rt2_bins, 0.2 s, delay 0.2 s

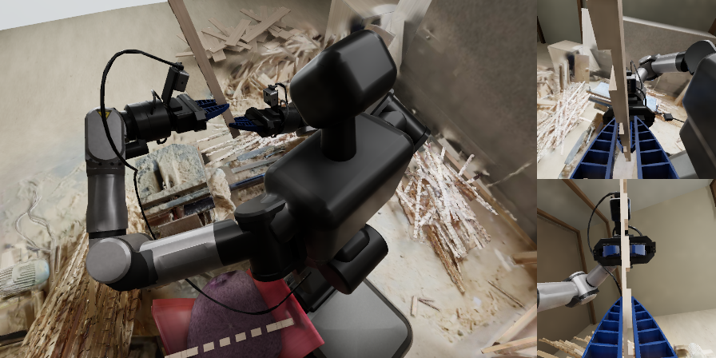R 309 67 462, 16 88 44, 98 -9 -18, 9. L 321 77 531, -13 -96 -25, -98 9 17, 19. Camera -149 340 1017, 39 -35 -85, -67 -74 0

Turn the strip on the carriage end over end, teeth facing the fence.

0 128 123 128 128 128 128 255 128 134 127 128 128 128 114
